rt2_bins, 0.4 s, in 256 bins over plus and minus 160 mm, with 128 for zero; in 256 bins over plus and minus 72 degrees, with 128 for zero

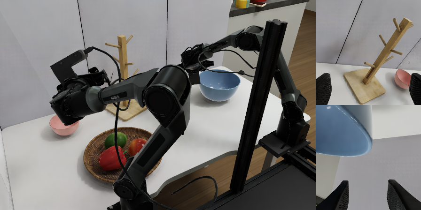R 487 -263 143, 54 -63 -55, 65 73 -20, 38. L 310 312 328, 89 -41 -21, -30 -86 42, 78. Camera -439 485 733, 72 -41 -56, -50 -87 0

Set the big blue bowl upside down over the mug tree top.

0 120 125 98 128 128 128 159 128 128 128 128 128 128 56
